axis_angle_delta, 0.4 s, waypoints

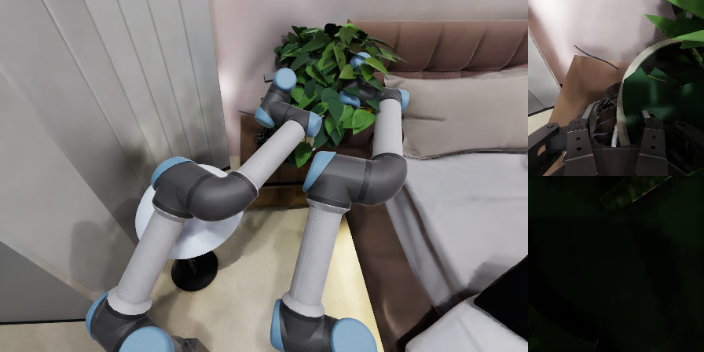R 924 -352 581, 57 18 -80, 16 -98 -11, 42. L 886 -117 584, 69 4 -72, 16 -98 10, 42. Camera -105 -23 1187, 68 -3 -73, -4 -100 0

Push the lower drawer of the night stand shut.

right position: -7.1 -0.9 7.2; rotation: -0.35 -0.93 0.06 0.2; gripper: 4.2
left position: -7.7 1.2 6.8; rotation: -0.76 -0.12 -0.64 0.2; gripper: 4.2
